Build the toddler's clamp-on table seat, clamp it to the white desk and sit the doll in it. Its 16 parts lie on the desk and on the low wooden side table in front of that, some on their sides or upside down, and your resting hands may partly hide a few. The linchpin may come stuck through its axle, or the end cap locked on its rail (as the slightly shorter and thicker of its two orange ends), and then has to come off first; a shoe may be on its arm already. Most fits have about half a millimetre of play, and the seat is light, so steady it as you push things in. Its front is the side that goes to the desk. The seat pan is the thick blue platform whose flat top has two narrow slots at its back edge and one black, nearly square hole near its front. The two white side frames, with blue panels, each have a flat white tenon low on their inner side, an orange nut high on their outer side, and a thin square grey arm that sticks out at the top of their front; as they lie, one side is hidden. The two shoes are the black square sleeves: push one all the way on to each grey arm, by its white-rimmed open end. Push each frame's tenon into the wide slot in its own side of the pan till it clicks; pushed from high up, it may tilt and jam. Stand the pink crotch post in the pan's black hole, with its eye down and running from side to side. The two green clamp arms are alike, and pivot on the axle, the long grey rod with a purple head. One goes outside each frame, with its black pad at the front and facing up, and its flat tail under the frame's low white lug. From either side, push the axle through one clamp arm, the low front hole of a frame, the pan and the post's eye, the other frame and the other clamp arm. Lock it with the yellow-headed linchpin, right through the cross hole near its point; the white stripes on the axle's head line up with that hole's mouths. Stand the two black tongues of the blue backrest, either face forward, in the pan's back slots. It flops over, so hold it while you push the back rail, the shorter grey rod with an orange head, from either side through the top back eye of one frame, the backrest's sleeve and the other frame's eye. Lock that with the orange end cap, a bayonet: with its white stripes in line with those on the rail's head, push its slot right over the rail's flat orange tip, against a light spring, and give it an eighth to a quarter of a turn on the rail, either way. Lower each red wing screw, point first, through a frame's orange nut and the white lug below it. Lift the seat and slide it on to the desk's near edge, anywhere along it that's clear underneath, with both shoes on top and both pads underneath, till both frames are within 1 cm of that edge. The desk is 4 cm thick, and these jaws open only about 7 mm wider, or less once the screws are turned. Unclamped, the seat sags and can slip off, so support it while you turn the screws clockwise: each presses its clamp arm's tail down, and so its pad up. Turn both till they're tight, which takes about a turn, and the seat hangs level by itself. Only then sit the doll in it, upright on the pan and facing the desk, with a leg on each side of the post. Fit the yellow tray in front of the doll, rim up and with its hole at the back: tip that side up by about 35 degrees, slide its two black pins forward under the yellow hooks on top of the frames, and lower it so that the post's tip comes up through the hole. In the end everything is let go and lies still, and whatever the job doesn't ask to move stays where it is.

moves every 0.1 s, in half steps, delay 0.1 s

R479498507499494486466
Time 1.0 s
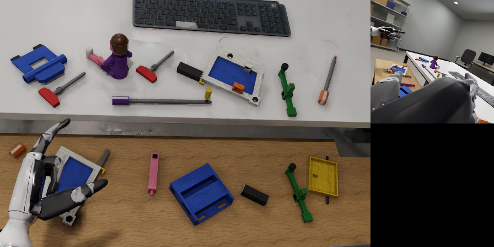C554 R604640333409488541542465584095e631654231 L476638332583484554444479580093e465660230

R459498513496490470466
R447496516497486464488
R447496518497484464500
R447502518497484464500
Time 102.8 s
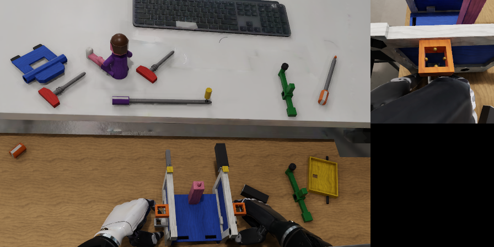C554 R546710334430571497496501600029e584667251 L511708333572569507492498600030e459661251

R484494497
R484494497
R484494497
R484494497
R484494497
R484494495
R484494497
R500490496 L486494497
R516486495 L472490494
R516490495 L476490496
R538476503 L456474505
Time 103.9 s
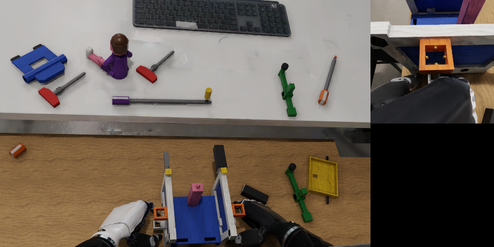C554 R546709334429570495494501600030e585667251 L510707331573568504494500600030e457660250

R560462502 L431460509502494502500
R554472506 L437470513504492504500
R536492507500504496500 L455490515504492506500e493496491
R518502499 L475498512502494506500e504502494
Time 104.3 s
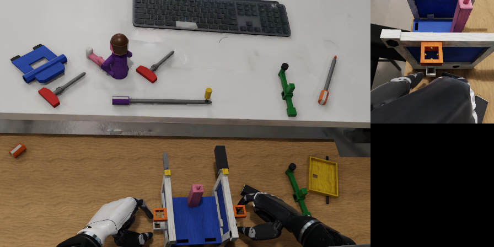C554 R551702335429570495492499600030e588667251 L505702330574567503495501600030e453658248

R514502501 L481496513502494504500
R514504501 L479496515504492504500
R514504499 L477498514504492504500
R510502499 L481500511502494504500
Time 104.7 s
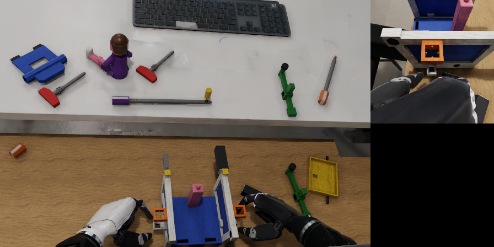C554 R551702334429570495492500600030e589667251 L504702330574568503495501600030e453658248

R508502501 L487500507
R506502500 L494498506
L496498504
hold
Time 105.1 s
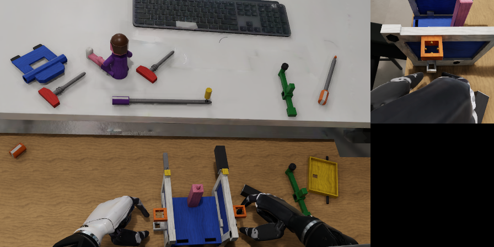C554 R552703334429570495493500600030e589667251 L503702331573568505493501600030e453658248

hold
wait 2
R502486506507490490540
R505474512515478481540
R509468519520474475528
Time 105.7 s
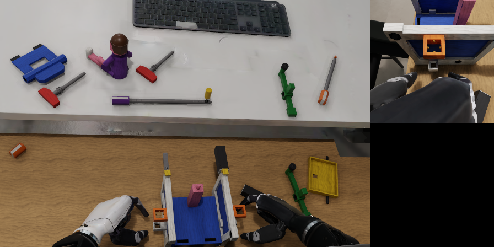C554 R553702334432573493490500599057e591667252 L503702331573569505493501600030e453658248

R508466523520474475513
R509470521520474475506
R509472521520474475500
R509478521518474475500
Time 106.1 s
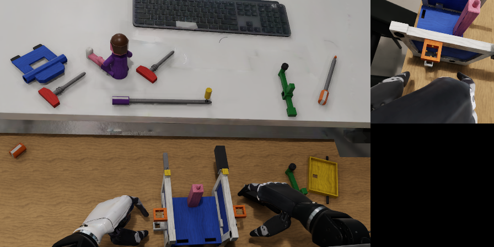C554 R555697337446584492472491596075e597667257 L503702331573569505493500600030e453658248

R509480521518474475500
R511482521520474475500
R511484521520474475500
R511490521518474475500
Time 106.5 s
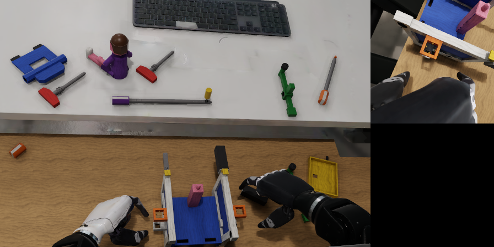C554 R557694340461592493454487588075e603666263 L502702331573569505493500600030e453658248

R508492523518474475500
R508494523520474475500
R509496521520474475500
R509500521518474475500
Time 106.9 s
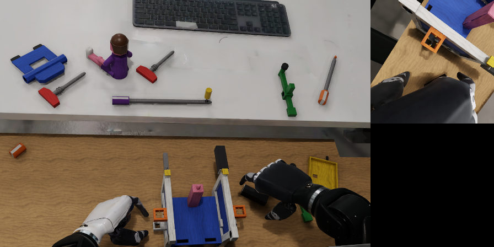C554 R559693343478598499437487577075e609663269 L502702331573569505493500600030e453658248

R509504521518474475500e547476542
R509506521520474475500e551472544
R517510521520474473500
R513512521518476477500
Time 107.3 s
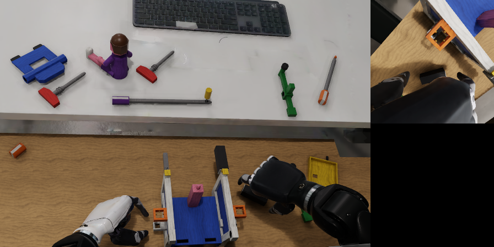C554 R560694346494599508423490563075e616660275 L502702331573569505493500600030e453658248

R507510517513478481500
R503508512511482485500e529474536
R503508512511486487500e531472536
R509508515511486487500
